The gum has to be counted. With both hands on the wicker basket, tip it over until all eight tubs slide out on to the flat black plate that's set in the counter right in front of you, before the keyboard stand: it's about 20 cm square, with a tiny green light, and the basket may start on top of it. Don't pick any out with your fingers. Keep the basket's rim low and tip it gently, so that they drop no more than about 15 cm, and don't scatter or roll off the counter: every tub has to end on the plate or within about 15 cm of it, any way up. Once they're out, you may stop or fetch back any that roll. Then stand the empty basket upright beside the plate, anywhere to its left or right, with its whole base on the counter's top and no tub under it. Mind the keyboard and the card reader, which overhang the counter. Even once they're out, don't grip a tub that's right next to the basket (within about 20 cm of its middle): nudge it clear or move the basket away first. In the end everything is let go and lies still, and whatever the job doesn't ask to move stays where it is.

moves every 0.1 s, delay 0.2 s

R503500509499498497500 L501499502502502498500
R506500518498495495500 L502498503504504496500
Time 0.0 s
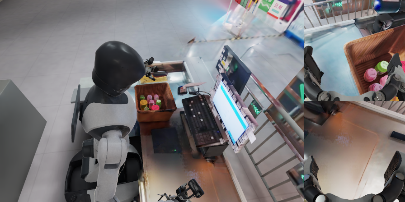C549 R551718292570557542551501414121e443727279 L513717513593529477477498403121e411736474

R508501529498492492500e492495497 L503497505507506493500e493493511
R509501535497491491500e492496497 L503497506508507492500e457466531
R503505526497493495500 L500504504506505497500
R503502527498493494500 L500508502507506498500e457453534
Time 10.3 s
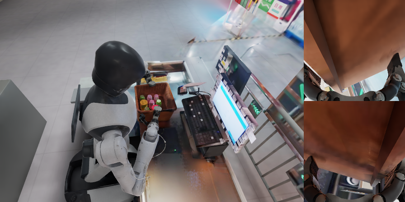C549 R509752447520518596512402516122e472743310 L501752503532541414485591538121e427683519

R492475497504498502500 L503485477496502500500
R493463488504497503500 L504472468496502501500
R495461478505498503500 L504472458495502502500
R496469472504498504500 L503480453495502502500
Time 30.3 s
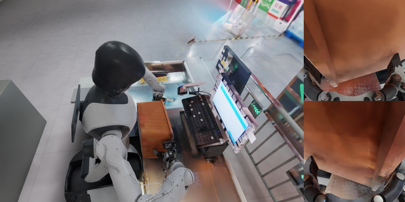C549 R513740368461530587592519535122e490677268 L503742425484522404402483512121e458678515

R504491507501500507500 L506491495496500507500e519489492
R506491507501501507500 L508491496497500506500
R506491508501501508500 L509490496496499506500
R506492508502501508500e523480527 L509490496496499506500
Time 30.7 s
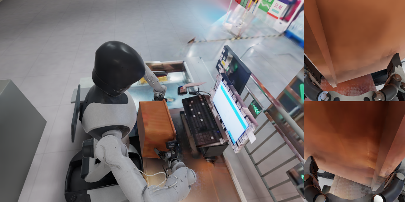C549 R515740368458527587589530534122e498670275 L504742425482518403405472512121e464676513

R506492508502500508500 L509491495496500507500
R505493508501500506500 L509491495496500506500
R505494508501500505500 L508492495497499504500
R504492507502501504500e512490519 L507491494497498503500
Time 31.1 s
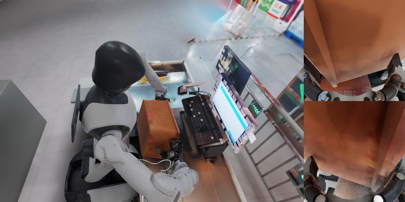C549 R517740369455523586586539534122e506663284 L506742426481514403408463513121e471673509

R503492506503502503500e509492516 L505490493497499502500e513490490
R503492504504503504500 L504490492496498503500e515489488
R504493503504504505500 L504491491496498504500
R505493502505505505500e505499509 L503492490496498506500
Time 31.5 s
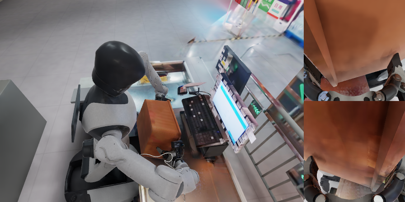C549 R518740368455521587584543533122e510661290 L506742426481513403410458512121e475670506

R506493501505506506500e506499510 L503492489496498507500
R505495500504505506500 L502493489496497507500e515494486
R506495500505506506500 L502494489496497507500e516493485
R506495500505506506500 L502493489496498506500
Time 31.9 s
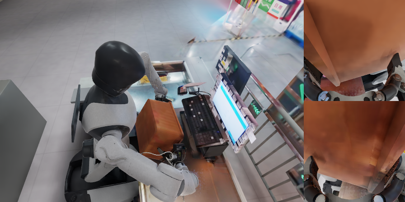C549 R519739367458516589583547530122e511661291 L506742424482510402413452511121e478669503

R506495500505506506500e501505500 L503493490496498506500
R506496500504506505500e501504501 L502494490496497507500
R505497501503505505500 L502496490496497508500e513498486
R504496502503504505500 L502495491496498507500e514498485
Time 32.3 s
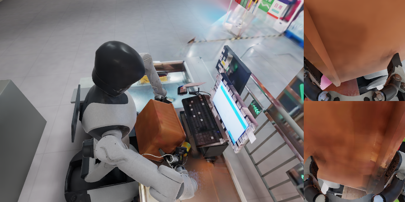C549 R521739364465510593581553525122e511663290 L505742422484506401419443510121e483668499

R503497502503504504500 L503495492497499505500
R502497504503503503500 L504494493497499503500
R502496504502502503500 L504494494498498502500
R502493504502502502500 L504491494
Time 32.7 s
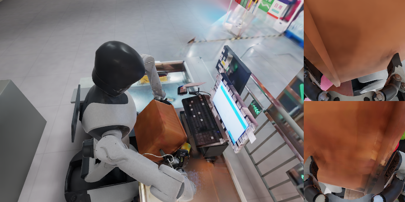C549 R522740363469506595579556522122e512664291 L505743421486502401424436510121e487668494

R501490505 L504488494
R500485505 L504483495
R499482506 L504480495
R499477506502500499500 L503476496
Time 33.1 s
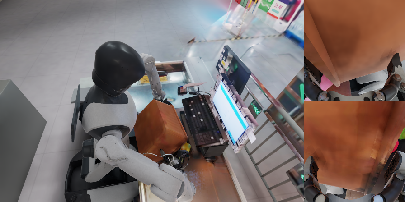C549 R523738362470506595579558521122e512662292 L504742421486502401425435509121e488666493

R498473506 L503472496498499499500
R498469506502499498500 L503468496498500497500
R497468506502499497500 L503466496499500495500
R497467506501498496500 L503465497499500494500
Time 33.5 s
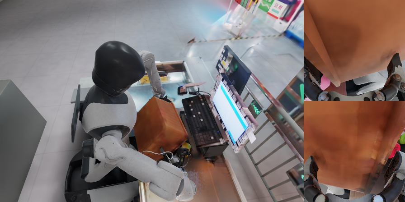C549 R522731363470506595580557521122e510656292 L504734421486502401424435509121e486659493

R496466507501498496500 L503464497499500494500
R499473508502498494500 L506472498500500492500
R502481508502498493500 L509480499500500491500
R503485511502498490500 L511483502500501488500
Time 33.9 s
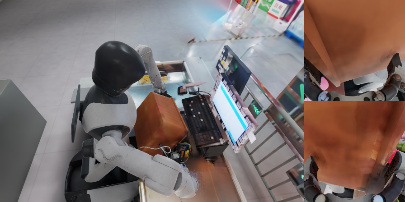C549 R521720363468508594582552523122e507646294 L504724421485505401420441509121e482648494

R503485514502497488500e491494492 L512483504501501486500
R504487517502497487500e491496492 L514485506501501484500
R506486518504499486500 L514486508501501483500e485495511
R505489521503499486500 L513489511501501483500e485498513
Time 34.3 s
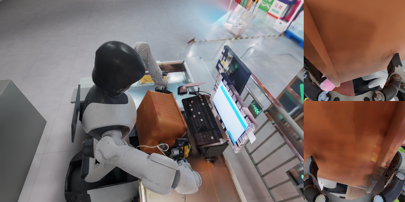C549 R522717366466514593588539527122e504642294 L507720424485512402411455509121e479644495

R504492524502498486500 L512490514501501483500
R503495526502498485500 L511494515501501484500
R503498526502499485500 L510496516501501483500
R502499525503500487500 L508497515500501485500
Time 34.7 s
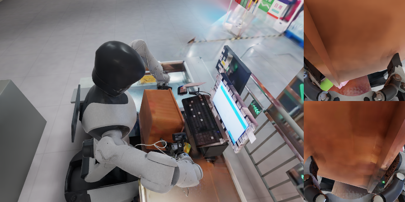C549 R524715373467520592594520529122e503639295 L511719431486520403403476509121e473643500

R501498523503500489500 L507497512500501487500
R501498519503500491500 L506498509500501490500
R500496513503500496500e501503498 L504495502499501494500e493505507
R500496512502500497500e500503496 L503494501498501495500e492506508
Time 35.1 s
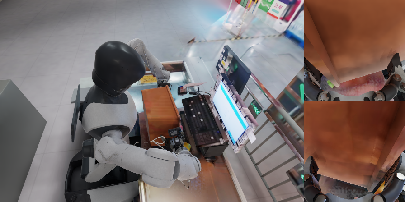C549 R525717379471524592595503530122e504638297 L514720437489525404401493510121e470644503

R500495512503500496500 L503495502498501494500
R500494513504500495500 L503495502498500495500
R500495511503501496500 L502495501499500496500
R500495511503501497500 L502494501499500496500
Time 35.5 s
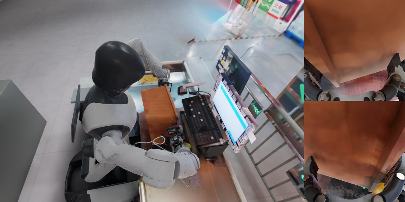C549 R525718383472526592595496530122e504639297 L515721441490527404401501511121e467646505

R500493511503500497500 L502494501498500496500
R500493511503500497500 L502494501498500496500
R499494511503500498500 L502495500498501496500
R499494509 L502494498e495505505
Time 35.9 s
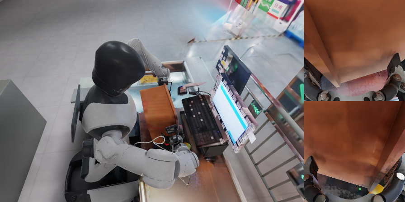C549 R526718385474527593595490530122e504639297 L515721443491529405401506511121e466646506

R499494507 L501494497e495504505
R500494506 L501494496
R500495505 L501494495
R500495505 L501494495
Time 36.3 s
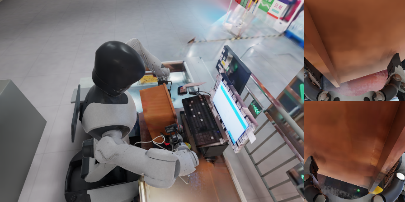C549 R526718386474527593595488530122e505639298 L516721444492529405401509511121e464647508

R500494505 L501494495
R499494505 L501494495
R499494505 L501494495
R501492514501500497500 L502491504499500497500
R503490523501500494500 L504489512499500494500
R502486534501499490500 L504487523500500489500
R500485540501498488500 L502486528500500487500
R498486530502498492500e501497507 L502489519500500491500e480508512
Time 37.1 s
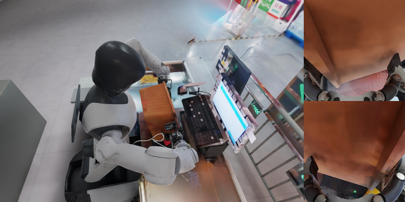C549 R527718391476530592594483530122e505637300 L517720449494530405402515511121e462647509

R495488530502498491500e502500504 L498491519500499491500e475512514
R494490536503499487500 L496490524500499486500
R494490530503498491500 L497491519499499489500
R490492526503497491500 L493492515499499488500
